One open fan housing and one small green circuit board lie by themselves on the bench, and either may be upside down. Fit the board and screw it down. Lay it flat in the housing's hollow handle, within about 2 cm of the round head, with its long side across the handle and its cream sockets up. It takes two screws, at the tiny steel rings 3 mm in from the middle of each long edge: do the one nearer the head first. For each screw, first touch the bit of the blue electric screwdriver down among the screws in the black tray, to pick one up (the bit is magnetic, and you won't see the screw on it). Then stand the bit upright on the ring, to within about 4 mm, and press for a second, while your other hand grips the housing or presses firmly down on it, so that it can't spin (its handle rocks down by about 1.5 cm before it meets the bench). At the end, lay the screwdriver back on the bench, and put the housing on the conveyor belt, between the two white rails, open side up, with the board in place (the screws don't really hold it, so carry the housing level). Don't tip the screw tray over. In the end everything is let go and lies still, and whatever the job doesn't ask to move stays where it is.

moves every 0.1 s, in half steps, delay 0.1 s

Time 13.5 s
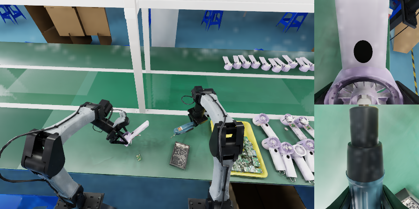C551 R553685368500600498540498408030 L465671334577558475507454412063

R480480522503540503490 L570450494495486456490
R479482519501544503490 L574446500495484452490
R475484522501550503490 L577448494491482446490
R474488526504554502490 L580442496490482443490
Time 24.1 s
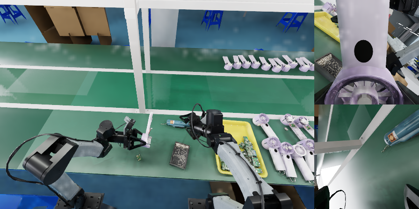C551 R532659353443551564544585471080 L487662330599501489492436424063

R467468481554462506500
R467468481555462504500
R467466481555462504500
R469468482557462505500
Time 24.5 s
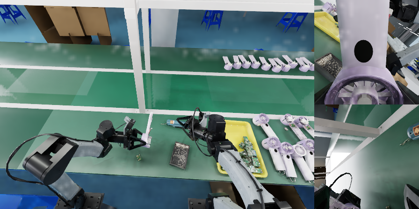C551 R526655349430536562543590497080 L487662330599501489492436424063

R468470479556462507500
R468472477556462507500
R468472479558462508500
R469476482557462505500
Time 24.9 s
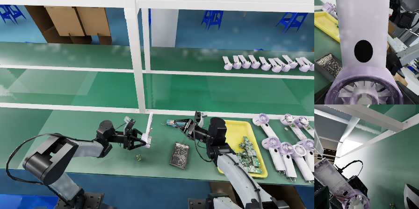C551 R521650345418519554537590523080 L487662330599501489492436424063

R469482482556464507500
R469484480556464507500
R469484480556464507500
R468486479556464507500
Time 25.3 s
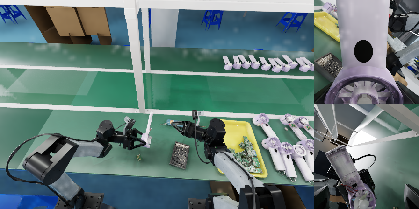C551 R517648344409506542527584547080 L487662330599501489492436424063

R466486478558464508500
R465488480553466508500
R466488483547470507500
R476484485539480506500
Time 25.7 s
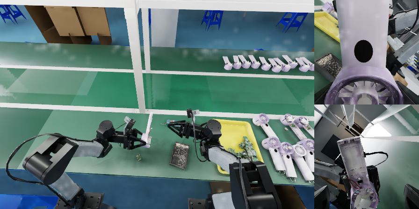C551 R511648343403496526514575565080 L487662330599501489492436424063

R480480491533488505500
R483486495523496503500
R483496499516498503500
R483504504511500500500
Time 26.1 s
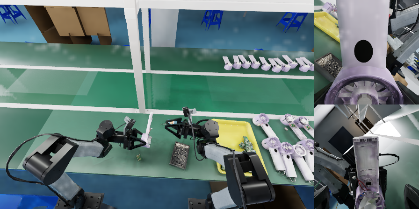C551 R508644341402492518508567574080 L487662330599501489492436424063

R489508506508502501500
R489510510508504501500
R488514512506506501500
R492514514504506500500
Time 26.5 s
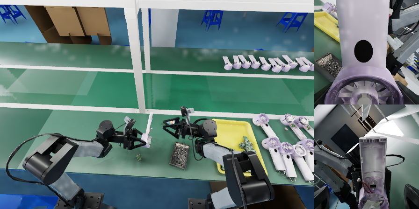C551 R505643340402491515506566575080 L487662330599501489492436424063

R495514515504508502500
R500516515504508502500
R501516513504508502500
R501514513504508502500
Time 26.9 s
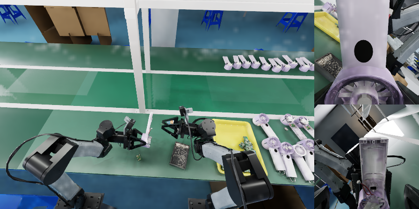C551 R505643340402491515506566575080 L487662330599501489492436424063

R501514512504508502500
R501514512504508502500
R501514512504508502500
R501514512504508502500
R502514510504506502500
R502514510504506500500
R502514510504506500500
R502514510504506502500
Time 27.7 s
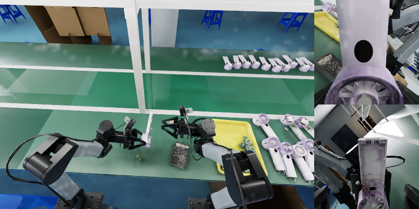C551 R504643341402491516506566575080 L487662330599501489492436424063

R502512510504506502500
R502512510504506502500
R497512512504506502500
R490512513504506502500
R477512518504506502500
R466514522504506502500
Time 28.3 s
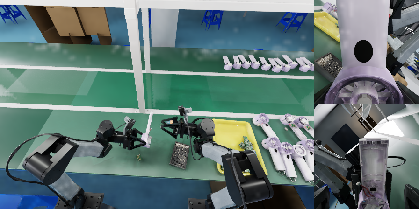C551 R503642341401491514505565576080 L487662330599501489492436424063

R460518526504508502500
R459520528503508503500
R466520529502510501500
R470520528502512501500
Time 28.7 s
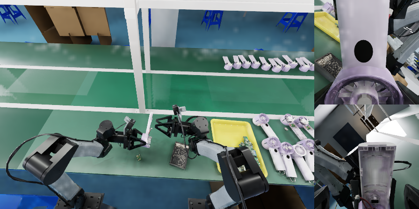C551 R495643342401490513503565576080 L487662330599501489492436424063

R475516526504512502500
R478520525504512502500
R485522524502512501500
R489522521502512501500
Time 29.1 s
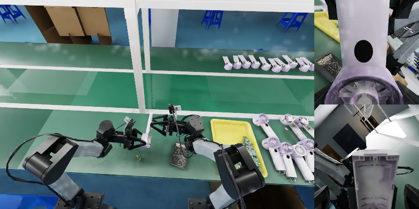C551 R491643343401490514504565576080 L487662330599501489492436424063

R487518520504510500500
R491518520504510500500
R495520517503508499500
R499522517502508501500
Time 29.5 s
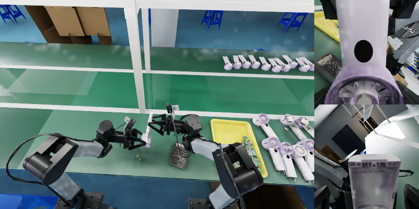C551 R490642344402490515505564577080 L487662330599501489492436424063

R499518513500506500500
R498514510
R499510506
R499508506502504501500
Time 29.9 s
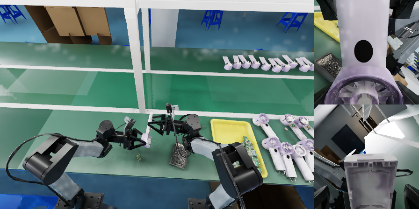C551 R489643344402490515505565576080 L487662330599501489492436424063

R501506507
R501504507
R502506505
R502506505
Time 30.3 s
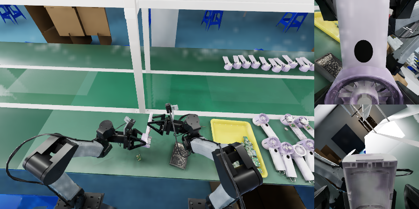C551 R489643345402491515505565576080 L487662330599501489492436424063

R502506505
R502506505
R502506505
R502506505
R502506505
R502506505
R501508503
R501512503
R502514501
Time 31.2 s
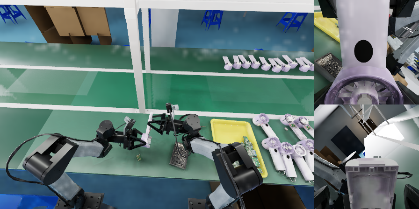C551 R489642345402489516505564577080 L487662330599501489492436424063

R500514500
R500514500496500498460
R500516500496500498460
R500516500496500498460
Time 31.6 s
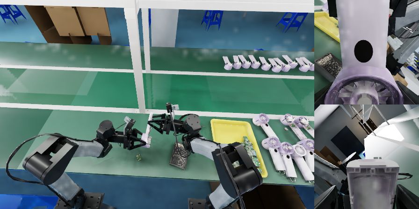C551 R489642346402489517506564577041 L487662330599501489492437423063

R501514498499498497468
R500514496499498497470 L499504502
R500514496499498497471 L499504502
R500514496499498497471
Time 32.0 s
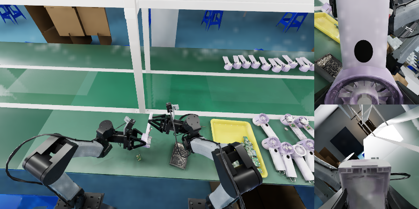C551 R489642346402489517506564577040 L487662330599501488492437423063

R500514496
R500514496
R500514496
R500514496
R500514496
R499512497
R499512497
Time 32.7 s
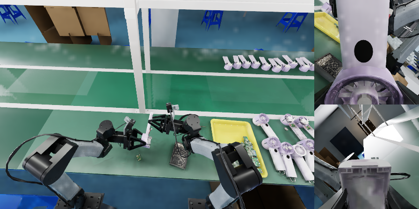C551 R489642345402489518507564577040 L487662330599501488492436423063

R500510500
R500510500
R498510499
R500510500
R500510500
R500508500
R498508499
R498510499
R500508500
R500508500
R498508499 L499500502500500500530
R498508499 L499500502500500500530
R500508500 L500500500500500500525
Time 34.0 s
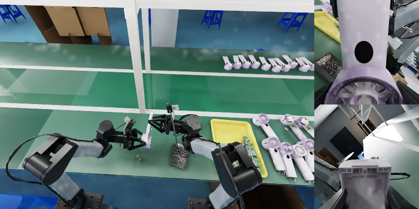C551 R489644345402490517507563577040 L487662330599501490493435425091

L500500496
R499494502 L501500494504504500500
R499494502 L500500491506506501500
R501494503 L500500491507506499500
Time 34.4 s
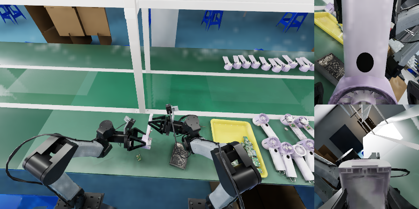C551 R489644345402490516507563578040 L487662331600501491494434425091

R501494503 L498500490507506499500
R504494502 L482500492507506499500
R506494501 L467500495506506501500
R520492500491502500490 L443500495506504501500
R530490500488502501490 L423500491507504503500
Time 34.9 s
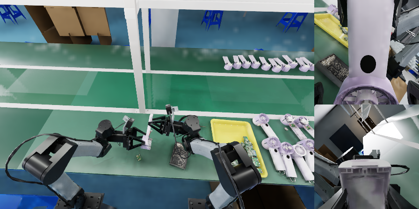C551 R489645344402491516507563577040 L483663333600502494496433426091

R538480499478506501490 L418498484509500508500
R542466499469510502490 L424498480512496516500
R537454496460512502490 L430506476511490525500
R530456500452514501490 L432520475508484532500
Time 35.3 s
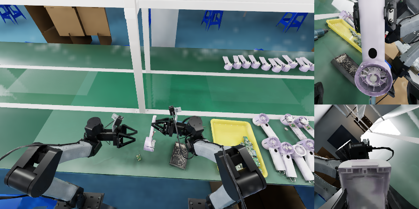C551 R494644343402494519510571570040 L471659335600507503507438422091

R525470507444518497490 L430530480504476535500
R525482513439522495490 L428532486504472537500
R524484519439524495490 L425528487506470537500
R525478524441526496490 L424524489506470537500
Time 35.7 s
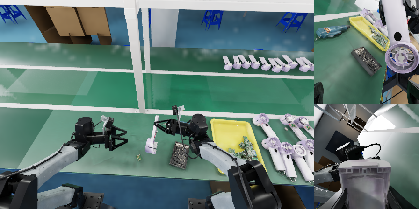C551 R497643342403503525516585550040 L459662335595523522531444424091

R525478524443526495490 L422520488508472536500
R523480521444526493490 L422518488508472536500
R524484519444528493490 L424516489508472536500
R523486517447528492490 L427512488508472536500
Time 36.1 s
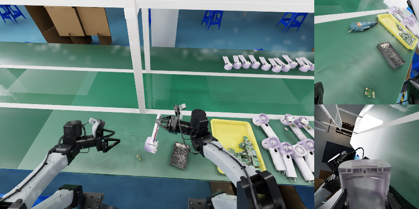C551 R499643345407516532524594524040 L446664336583538541556454431091

R523490517448530490490 L430510489508472536500
R521492516448530490490 L433508488508472536500
R521492516450530489490 L439508491508472536500
R520496513450530489490 L440506491510470537500
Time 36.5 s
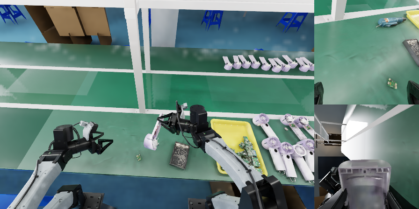C551 R501645347413531538533594497040 L435666336565549557575467442091

R517502512451530487490 L449506493510470537500
R514512513450530485490 L451508492508468536500
R513520515448530484490 L460514491506468536500
R513522515449532482490 L469518491503466534500
